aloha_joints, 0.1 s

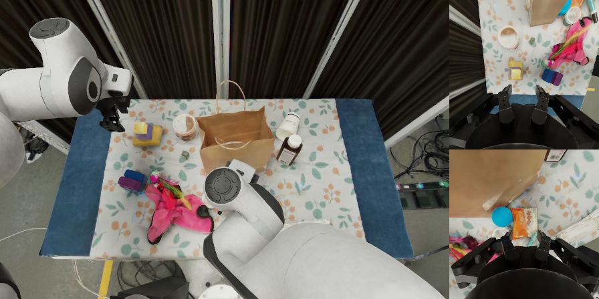R joints 34 3 1 -152 -18 158 29, 362 -6 92, 12 -6 -99, -39 -92 1, 58. L joints 8 6 1 -122 0 128 49, 546 345 221, -1 0 -100, -99 -11 1, 55. Camera 201 -14 879, 39 6 -92, 10 -99 -2
[0.146, 0.098, 0.023, -2.135, -0.004, 2.228, 0.853, 0.65, 0.587, 0.048, 0.011, -2.653, -0.319, 2.752, 0.508, 0.68]

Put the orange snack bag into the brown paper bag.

[0.146, 0.098, 0.023, -2.135, -0.004, 2.228, 0.853, 0.65, 0.588, 0.067, 0.006, -2.655, -0.345, 2.776, 0.530, 0.68]
